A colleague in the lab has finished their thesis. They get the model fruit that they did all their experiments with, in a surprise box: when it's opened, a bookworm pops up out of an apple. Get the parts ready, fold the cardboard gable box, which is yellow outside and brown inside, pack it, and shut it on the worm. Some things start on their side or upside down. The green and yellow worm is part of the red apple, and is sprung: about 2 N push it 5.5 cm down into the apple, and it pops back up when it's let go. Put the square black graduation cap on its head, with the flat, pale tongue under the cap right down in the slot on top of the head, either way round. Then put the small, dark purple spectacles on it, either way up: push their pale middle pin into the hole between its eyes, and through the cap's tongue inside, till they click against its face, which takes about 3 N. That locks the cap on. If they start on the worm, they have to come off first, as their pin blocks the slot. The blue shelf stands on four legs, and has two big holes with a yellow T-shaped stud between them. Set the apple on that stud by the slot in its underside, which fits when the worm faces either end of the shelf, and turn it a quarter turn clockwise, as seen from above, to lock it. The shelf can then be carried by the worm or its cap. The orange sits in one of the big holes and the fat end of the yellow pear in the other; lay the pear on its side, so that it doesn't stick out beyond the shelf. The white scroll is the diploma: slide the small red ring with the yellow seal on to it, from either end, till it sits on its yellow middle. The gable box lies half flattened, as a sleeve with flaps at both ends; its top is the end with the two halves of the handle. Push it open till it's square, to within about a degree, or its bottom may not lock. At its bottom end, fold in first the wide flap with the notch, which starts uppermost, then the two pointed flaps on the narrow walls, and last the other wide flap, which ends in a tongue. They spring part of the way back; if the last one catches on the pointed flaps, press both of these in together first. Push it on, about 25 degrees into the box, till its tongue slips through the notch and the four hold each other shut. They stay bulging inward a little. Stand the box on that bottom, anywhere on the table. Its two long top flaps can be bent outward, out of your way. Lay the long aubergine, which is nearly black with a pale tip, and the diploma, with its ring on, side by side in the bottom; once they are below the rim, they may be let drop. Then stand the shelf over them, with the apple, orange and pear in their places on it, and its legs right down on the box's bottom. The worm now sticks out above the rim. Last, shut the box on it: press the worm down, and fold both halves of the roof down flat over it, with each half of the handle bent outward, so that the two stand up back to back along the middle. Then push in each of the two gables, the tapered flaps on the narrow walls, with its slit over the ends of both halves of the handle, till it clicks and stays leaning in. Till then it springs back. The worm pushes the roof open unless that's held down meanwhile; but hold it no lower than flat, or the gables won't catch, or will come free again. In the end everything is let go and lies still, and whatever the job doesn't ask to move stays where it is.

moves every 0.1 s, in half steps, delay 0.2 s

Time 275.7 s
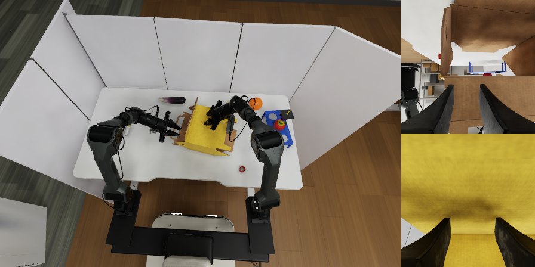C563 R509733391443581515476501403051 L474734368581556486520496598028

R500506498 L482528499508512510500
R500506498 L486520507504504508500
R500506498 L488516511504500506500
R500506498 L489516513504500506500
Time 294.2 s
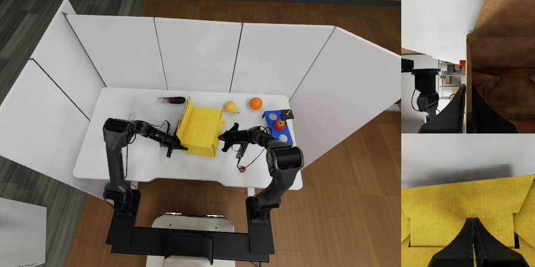C563 R530740367441575531455501411000 L484750356587543476528499596002

R541468478 L496504504
R515480485 L496504504
R500488492 L496504502
R496490496 L498504502
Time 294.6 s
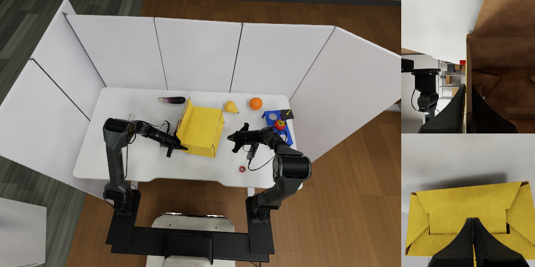C563 R537736364441575531455501411000 L484750356587543476528499596002

R496490496 L498502502
R496490498
R496492498
R498494500
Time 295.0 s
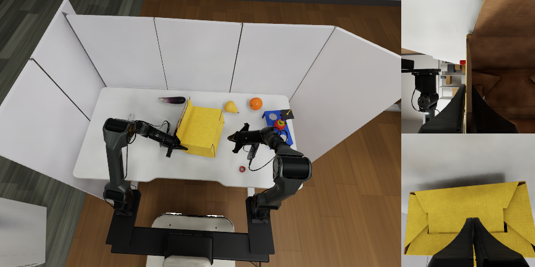C563 R537735364441575530456501410000 L484750356587544476528499596002

hold
hold
hold
hold
